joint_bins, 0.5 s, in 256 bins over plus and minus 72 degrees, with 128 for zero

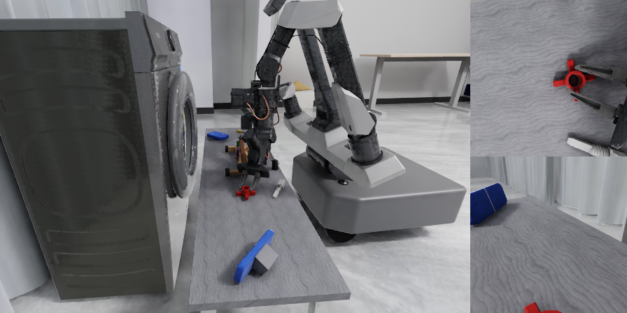R joints 59 167 -110 -42 -8 -18, 311 238 331, 47 73 -49, 84 -54 0, 28. L joints -11 93 -50 24 3 4, 268 292 476, 1 0 -100, -22 -97 0, 37. Camera 451 1023 770, -12 -92 -37, -99 13 -1

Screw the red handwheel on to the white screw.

128 128 128 128 128 128 133 128 128 128 128 128 128 113
